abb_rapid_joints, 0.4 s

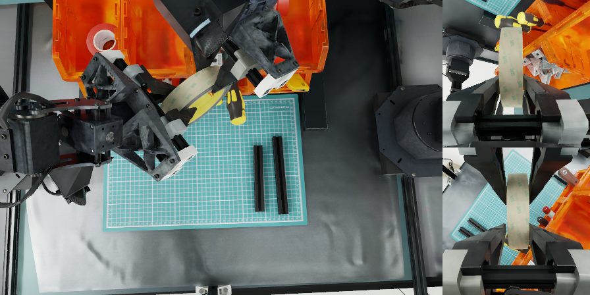R joints -13 6 -25 24 87 -43, 13 -19 380, -31 43 -85, 82 57 -1, 26. L joints -15 1 -13 29 79 130, -18 24 360, 36 -49 -79, 82 58 1, 25. Camera -158 -29 810, 18 0 -98, -4 -100 -1
T_ROB_R: MoveAbsJ [-12.5,5.8,-25.4,24.2,87.0,-43.4], vmax, fine, tool0;
T_ROB_R: g_MoveTo 25.5;
T_ROB_L: MoveAbsJ [-15.1,1.4,-13.5,29.0,78.6,129.7], vmax, fine, tool0;
T_ROB_L: g_MoveTo 25.1;

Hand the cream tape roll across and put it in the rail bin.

T_ROB_R: MoveAbsJ [-12.4,6.5,-25.3,24.1,86.5,-43.4], vmax, fine, tool0;
T_ROB_R: g_MoveTo 0.0;
T_ROB_L: MoveAbsJ [-15.2,1.3,-13.6,29.2,78.3,129.5], vmax, fine, tool0;
T_ROB_L: g_MoveTo 44.3;
